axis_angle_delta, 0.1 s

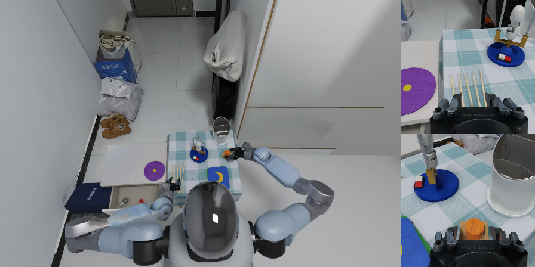R 569 -173 43, 44 55 -70, 78 -63 -1, 60. L 399 171 74, 75 -14 -64, -15 -99 3, 42. Camera -81 20 1327, 54 -1 -84, -5 -100 -2

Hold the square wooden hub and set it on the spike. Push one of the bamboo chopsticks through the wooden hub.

right position: 0.0 -0.2 0.0; rotation: -0.73 -0.10 -0.68 0.4; gripper: 6.0
left position: -2.7 1.0 -1.9; rotation: 0.09 0.37 0.92 5.4; gripper: 4.2
